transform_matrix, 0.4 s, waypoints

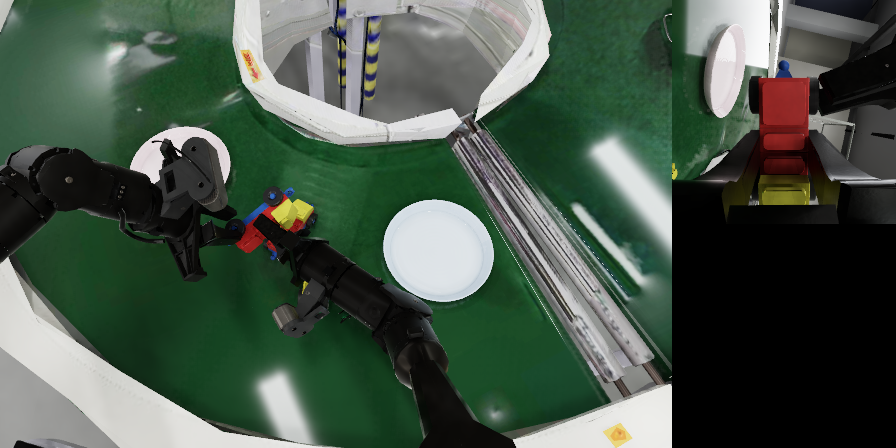R 410 65 144, 38 92 -9, -16 16 97, 31. L 389 100 167, 34 -47 -81, 85 52 5, 27. Camera 168 -115 748, 41 13 -90, 27 -96 -1
right matrix: -0.910 -0.161 0.381 0.410 0.356 0.161 0.920 0.065 -0.210 0.974 -0.089 0.144; gripper: 0.031
left matrix: -0.403 0.850 0.340 0.389 0.709 0.525 -0.471 0.100 -0.579 0.051 -0.814 0.167; gripper: 0.027

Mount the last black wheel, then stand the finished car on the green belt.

right matrix: -0.912 -0.169 0.375 0.409 0.352 0.149 0.924 0.066 -0.212 0.974 -0.077 0.146; gripper: 0.000
left matrix: -0.404 0.850 0.339 0.387 0.709 0.525 -0.470 0.101 -0.578 0.051 -0.815 0.169; gripper: 0.000
